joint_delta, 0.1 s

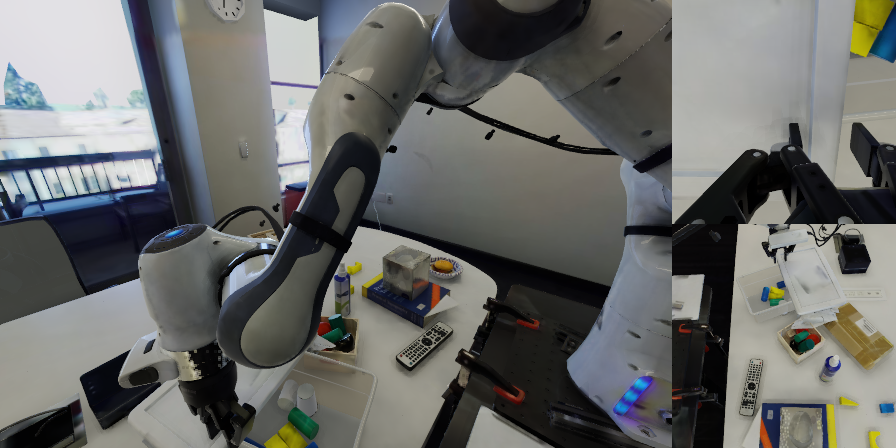R joints 21 48 22 -103 -29 146 -43, 472 427 130, 0 0 -100, -98 -21 0, 42. Camera 148 523 591, 60 -71 -36, -77 -64 -2

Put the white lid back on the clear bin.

R498496500495500500500496
